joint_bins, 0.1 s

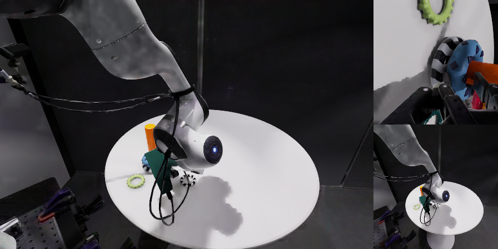R joints -22 38 6 -119 59 121 -62, 511 22 55, 3 79 -61, 3 61 80, 36. Camera 195 -488 541, 59 65 -48, 74 -68 -1

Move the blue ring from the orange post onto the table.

128 128 128 128 128 128 128 104
